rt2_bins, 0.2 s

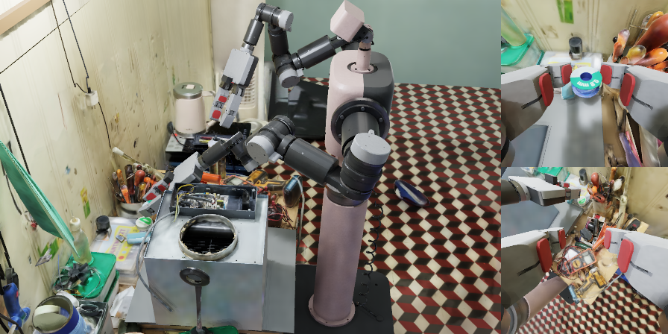R 475 -133 370, 31 44 -84, 55 -81 -21, 82. L 689 150 174, 75 11 -66, 9 -99 -7, 46. Camera 123 1552 1344, 12 -82 -56, -99 -14 0

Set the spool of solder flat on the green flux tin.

0 128 128 128 128 128 128 59 130 129 126 127 126 130 146
